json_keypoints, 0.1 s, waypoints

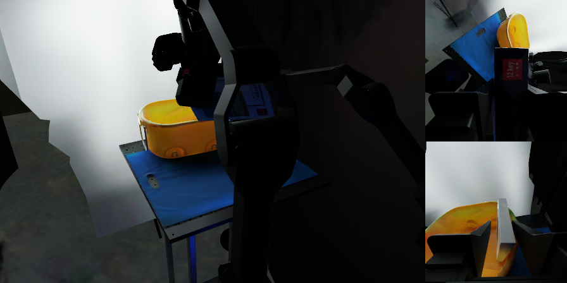R 654 -61 165, 88 15 -44, 3 -96 -27, 39. L 330 158 342, 49 -30 -82, 64 -50 57, 28. Camera -239 433 556, 78 -40 -48, -46 -89 0
{"right": {"points": [547.6, -78.5, 218.5, 652.9, -32.3, 173.1, 654.4, -88.9, 157.2]}, "left": {"points": [271.5, 194.4, 439.6, 345.9, 145.9, 355.4, 314.9, 170.1, 327.8]}}

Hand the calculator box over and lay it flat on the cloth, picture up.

{"right": {"points": [547.6, -77.0, 216.8, 652.1, -23.7, 172.0, 653.8, -95.0, 152.2]}, "left": {"points": [263.4, 196.1, 445.7, 329.7, 152.0, 355.3, 317.3, 162.3, 343.4]}}
